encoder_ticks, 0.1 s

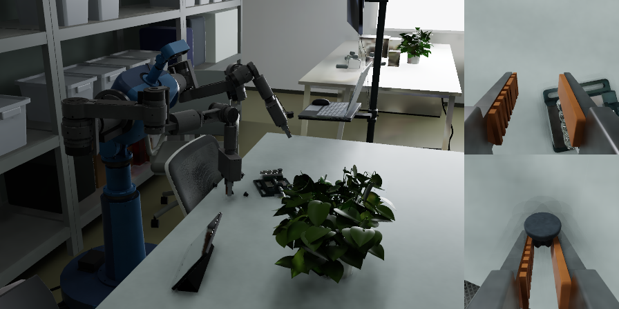R joints 31 110 -44 -93 -91 -156, 388 -60 28, -2 -4 -100, 64 -77 2, 11. L joints -51 89 -60 -76 93 -78, 542 198 194, 46 17 -87, 34 -94 -1, 27. Camera 988 -1676 805, -32 88 -34, 94 34 0
2402,3299,1546,991,1010,276,11,1464,3062,1360,1185,3108,1166,27

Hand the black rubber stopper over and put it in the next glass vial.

2411,3307,1560,1000,1002,270,8,1464,3062,1360,1185,3108,1166,27
